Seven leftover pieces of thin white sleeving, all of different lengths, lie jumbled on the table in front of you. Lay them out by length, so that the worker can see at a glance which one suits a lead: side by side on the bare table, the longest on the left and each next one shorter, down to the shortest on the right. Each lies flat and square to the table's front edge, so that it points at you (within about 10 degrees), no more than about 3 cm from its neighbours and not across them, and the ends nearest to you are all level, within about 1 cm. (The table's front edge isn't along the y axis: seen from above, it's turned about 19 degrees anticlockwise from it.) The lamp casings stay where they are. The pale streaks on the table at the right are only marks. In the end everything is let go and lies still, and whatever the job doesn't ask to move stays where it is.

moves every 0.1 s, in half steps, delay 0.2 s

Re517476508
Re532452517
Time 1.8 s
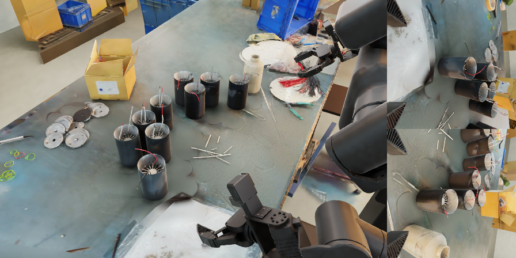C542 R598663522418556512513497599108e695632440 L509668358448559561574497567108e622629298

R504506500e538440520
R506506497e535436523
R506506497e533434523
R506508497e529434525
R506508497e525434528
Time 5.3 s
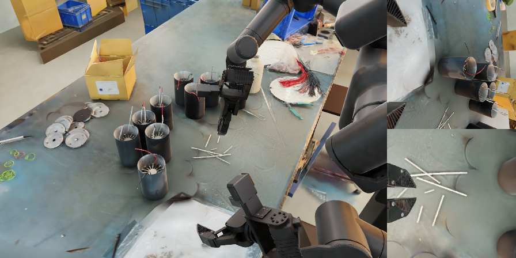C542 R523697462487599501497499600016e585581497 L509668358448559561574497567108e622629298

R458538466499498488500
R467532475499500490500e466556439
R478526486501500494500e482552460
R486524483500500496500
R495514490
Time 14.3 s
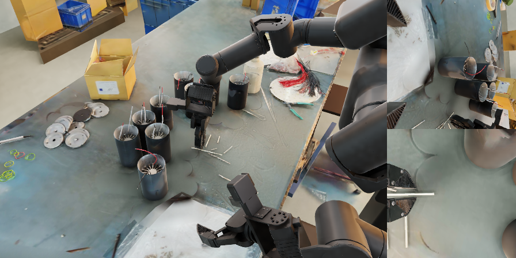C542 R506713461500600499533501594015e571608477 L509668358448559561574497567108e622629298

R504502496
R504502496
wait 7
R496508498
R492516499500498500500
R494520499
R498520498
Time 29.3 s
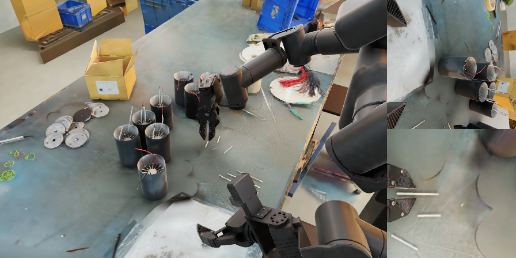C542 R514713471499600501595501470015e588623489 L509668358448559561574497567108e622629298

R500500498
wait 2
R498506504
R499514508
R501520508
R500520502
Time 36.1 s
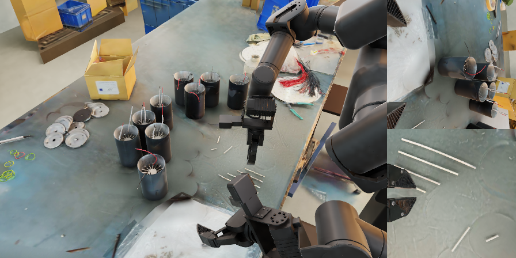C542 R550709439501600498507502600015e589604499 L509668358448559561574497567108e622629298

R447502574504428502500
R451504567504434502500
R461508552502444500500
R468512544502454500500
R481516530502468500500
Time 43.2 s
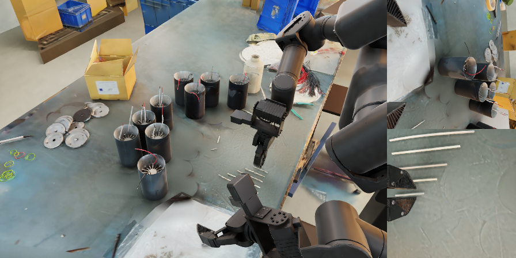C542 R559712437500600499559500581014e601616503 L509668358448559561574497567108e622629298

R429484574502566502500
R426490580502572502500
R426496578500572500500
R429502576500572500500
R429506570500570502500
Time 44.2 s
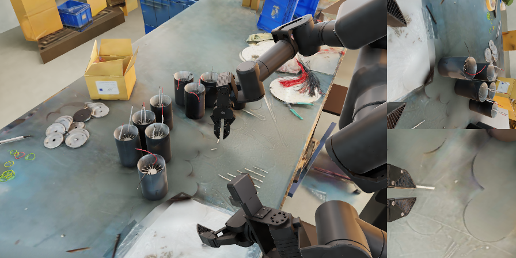C542 R527710472499600500598501483015e598619499 L509668358448559561574497567108e622629298

R500508498
hold
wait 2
R496510504
R495518509
R497520506
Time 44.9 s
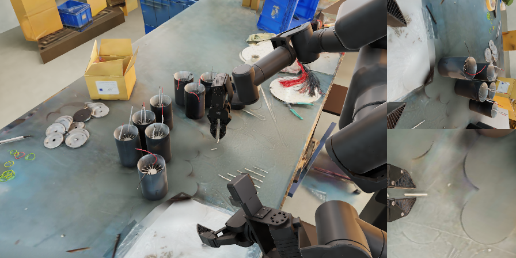C542 R525713474500600500597500474015e598624496 L509668358448559561574497567108e622629298

R500520500
R502514498e509520491
R502510498e509520491
R501508494498500500485
R502504496498500500485
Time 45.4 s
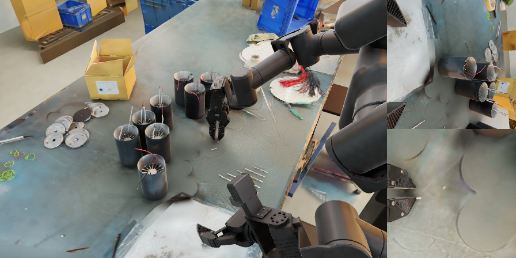C542 R524717476500600501597500474015e598626494 L509668358448559561574497567108e622629298

R502502498498500500491
hold
hold
hold
R502492500
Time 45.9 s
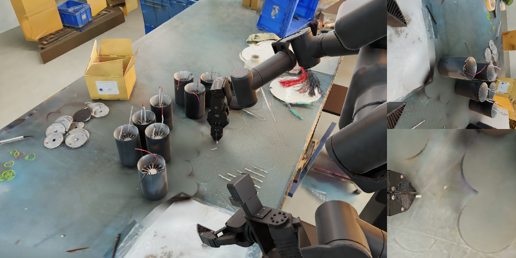C542 R524718475499600500597500474002e599628494 L509668358448559561574497567108e622629298

R502484500
R500470500
R498462500
R496474502
R496488502
R498496502
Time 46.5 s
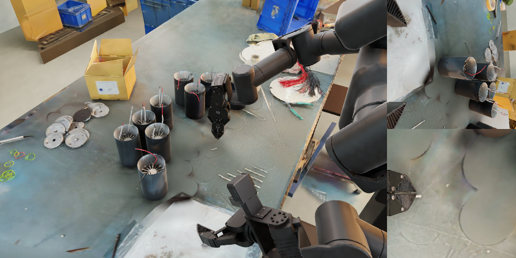C542 R525713475500600499597500474002e599626495 L509668358448559561574497567108e622629298

R498496502
R498496502
R498496502
R498496502
R498496502
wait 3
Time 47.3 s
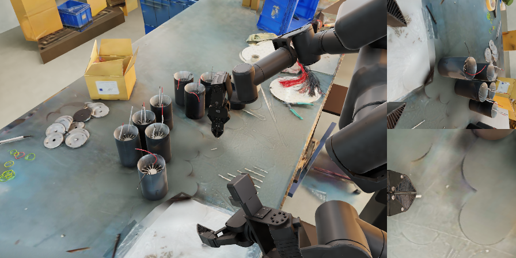C542 R525712475500600499597500474002e599625496 L509668358448559561574497567108e622629298

hold
R509492491502490500498
R520486482502482500498
R539484466500466500498
R554486456500454500498
R570492442500442498498
R578494434500434498498
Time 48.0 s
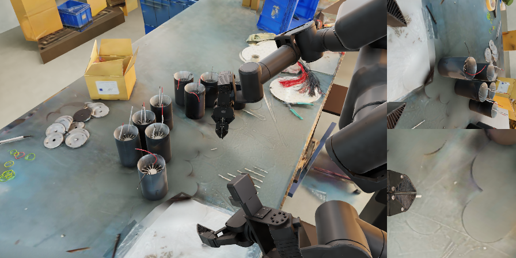C542 R530709470499600500600501492002e602623499 L509668358448559561574497567108e622629298

R585500431500428498498e521464528
R589504428500426500498e513462525
R587508433500428500498
R583514433500430498498
R572518442500440498498
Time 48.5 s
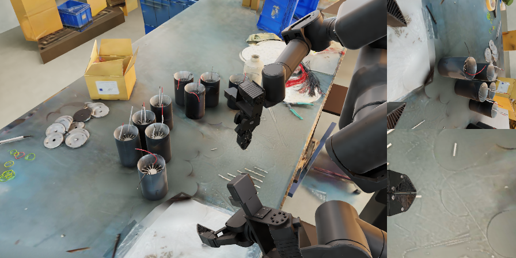C542 R550708453499600500586501552002e609617505 L509668358448559561574497567108e622629298

R565520447500448498498
R548522459500462498498e479494494
R533522468498472498498e477494494
R515522486500486500498
R506526495
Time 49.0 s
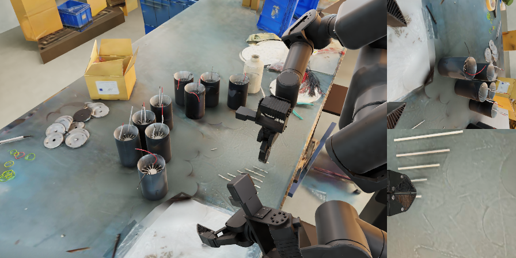C542 R565713440500600499554500584002e608616505 L509668358448559561574497567108e622629298

R504522498
R504516498
R504510498500500500514
R502506498500500500508
R504504496500498498506
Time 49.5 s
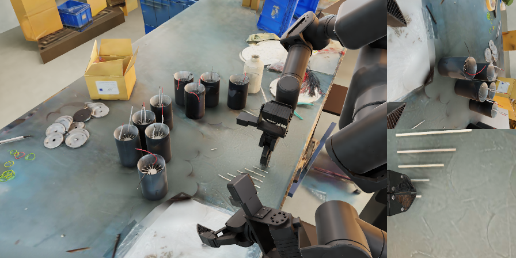C542 R566717440500600500551500586003e606617505 L509668358448559561574497567108e622629298

R504502496
R504502498
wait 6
R500488500
R500472500
R485466506498494502506
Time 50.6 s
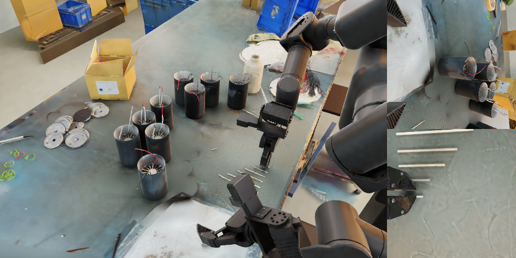C542 R567717439501600500550500586009e606616504 L509668358448559561574497567108e622629298

R469470513498488502506
R439474531500472502505
R416474543502460502500
R389476556502450504500
R378482561500444504500
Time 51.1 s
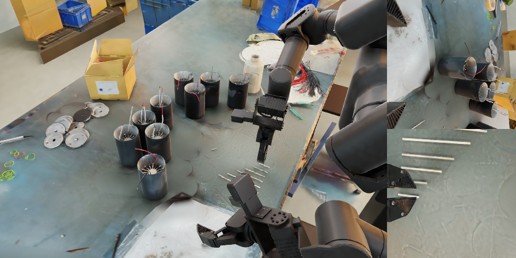C542 R561711442502600499535500594014e602610505 L509668358448559561574497567108e622629298

R373492570502444504500
R375500569504444504500
R395508557504452502500
R414512545502460502500
R443516528502474502500
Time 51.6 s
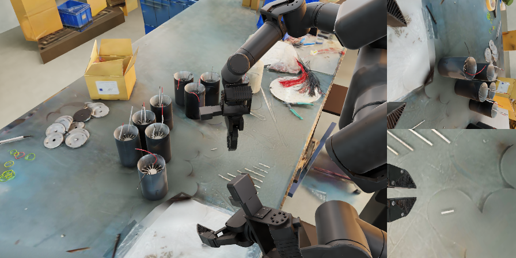C542 R533710457501600499484501599015e583600495 L509668358448559561574497567108e622629298

R464516518502484500500
R487512507500492500500
R496504502
hold
hold
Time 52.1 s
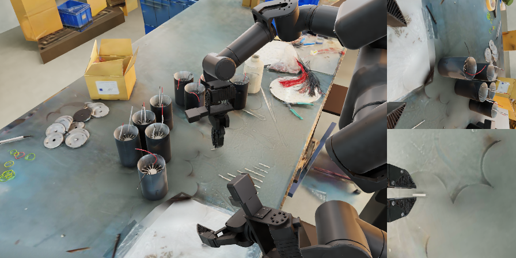C542 R521713462500600500467500594015e575599487 L509668358448559561574497567108e622629298

hold
R500506498
R500508496
R500510496
R498510496
R498510496
R498508496
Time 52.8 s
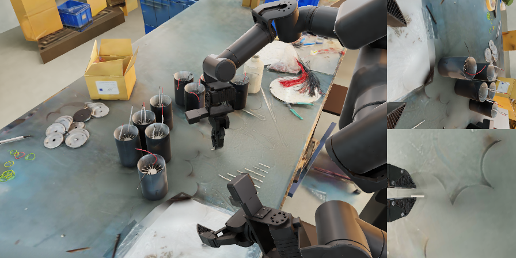C542 R521714462500600500467500594015e575600486 L509668358448559561574497567108e622629298

R500508498
R500510500
R500510500
R498510498e502518498
R498510498e504520498
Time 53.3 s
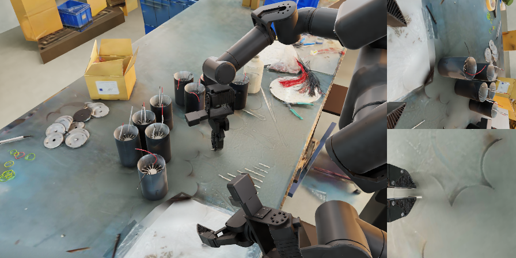C542 R521716461500600500467500594015e575601486 L509668358448559561574497567108e622629298

R500510496
R500508502
R500500500
hold
hold
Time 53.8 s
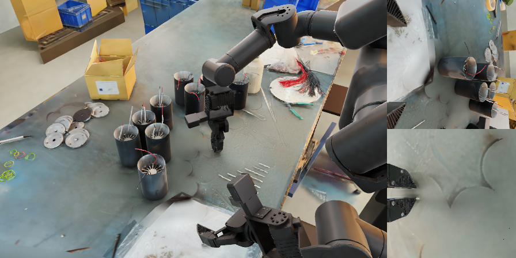C542 R521718461500600500467500594015e575604485 L509668358448559561574497567108e622629298

hold
hold
R500500498498500500484
R500500498498500500484
R500500500500500500491
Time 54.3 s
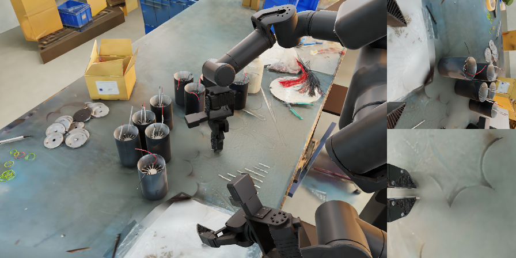C542 R521718461500600500467500594012e575604485 L509668358448559561574497567108e622629298

hold
hold
hold
R500492500
R500482500
R498470502
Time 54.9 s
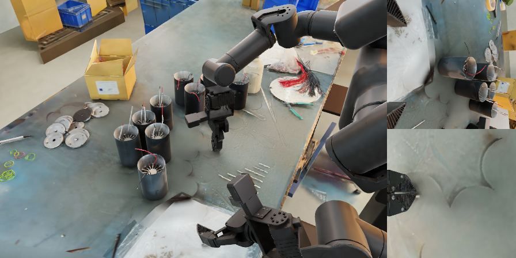C542 R521718461500600499467501594002e575604485 L509668358448559561574497567108e622629298

R496462504
R494474503
R494488503
R498496502
R498498502
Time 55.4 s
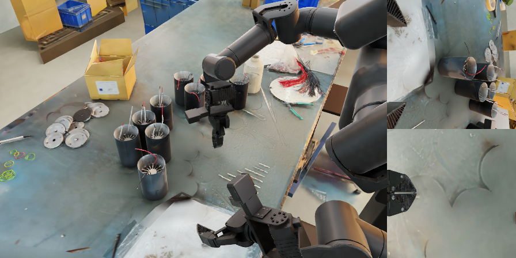C542 R521712460500600499467501594002e576601487 L509668358448559561574497567108e622629298

R498498502
R498498502
R498498502
R498498502
R498498502
R498498502
R498498502
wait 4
R512492497500506500498
R523484492500512500498
R550484481498524500498
R576486472498534500498
R611494462498546498498
R628498452498556498498
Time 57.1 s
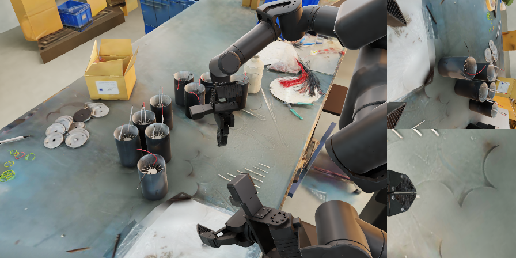C542 R528708458499600500480500598002e582602493 L509668358448559561574497567108e622629298

R641510449496558496498
R643516447496556496498
R632522450496550496498
R618526452496546496498
R587528465498532496498
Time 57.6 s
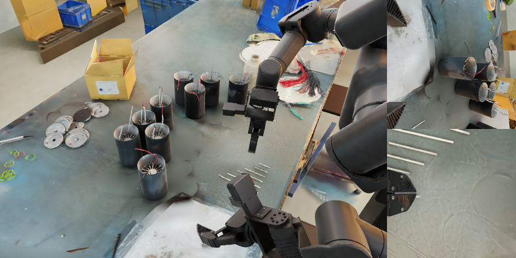C542 R557709449498600500530500595002e605610507 L509668358448559561574497567108e622629298

R564528473498520496498
R531526489500510498498e506510497
R517528494e494502497
R504520500
R500514502
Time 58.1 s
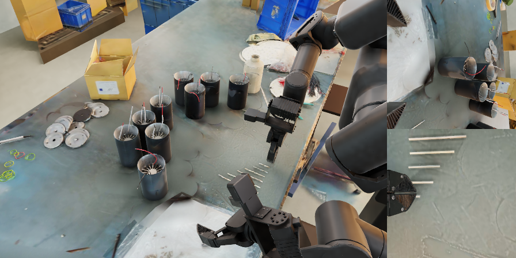C542 R573715442500600499550501586002e616617508 L509668358448559561574497567108e622629298

R500508498500500500514
R502506498500500500508
R502504498500500500505
R502502498
hold
